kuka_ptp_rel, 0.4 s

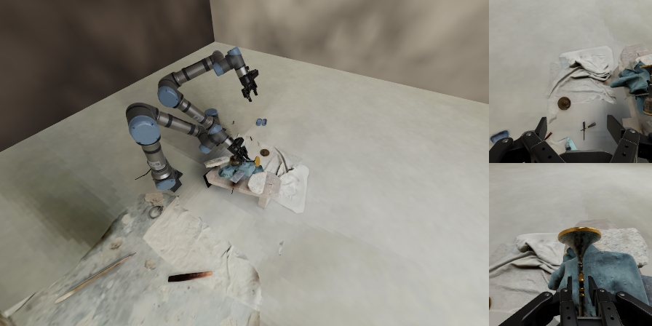R joints -29 -99 -127 -10 53 41, 523 29 332, 75 10 -66, 13 -99 0, 27. L joints -43 -53 -109 -86 70 42, 373 368 575, 49 2 -87, 2 -100 -1, 88. Camera 865 -590 1245, -31 52 -80, 86 51 0

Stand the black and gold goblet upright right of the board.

R: PTP_REL {A1 -0.07, A2 -0.02, A3 -0.05, A4 0.23, A5 0.05, A6 -0.08}
R: GRIP(0.2)
